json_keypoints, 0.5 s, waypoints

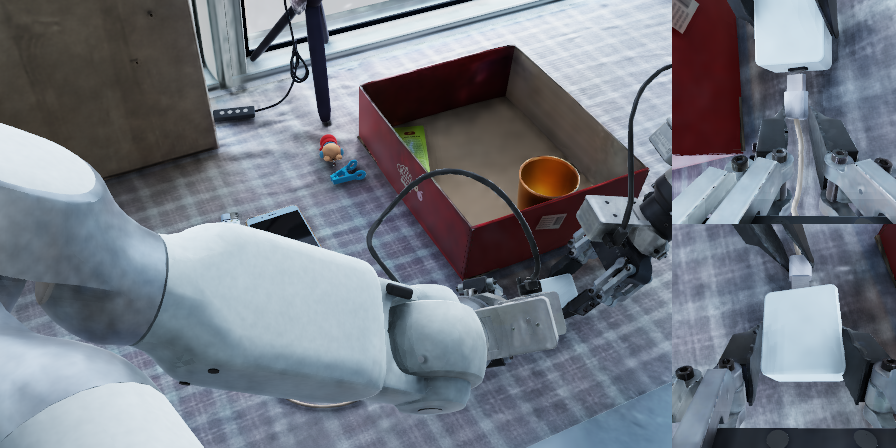R 406 -221 26, 13 60 -79, 97 -24 -2, 42. L 418 -168 21, 41 -63 -66, -78 12 -61, 14. Camera 13 220 719, 63 -27 -72, -40 -92 0
{"right": {"points": [390.0, -292.6, 120.3, 376.0, -213.2, 26.3, 435.7, -228.1, 24.9]}, "left": {"points": [368.5, -92.5, 99.6, 405.0, -166.0, 10.5, 431.5, -170.1, 31.1]}}

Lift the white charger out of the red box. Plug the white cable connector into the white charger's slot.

{"right": {"points": [389.9, -292.5, 120.4, 396.1, -218.2, 25.8, 415.5, -223.0, 25.4]}, "left": {"points": [364.7, -99.3, 101.0, 406.3, -173.9, 16.1, 422.0, -176.4, 28.3]}}
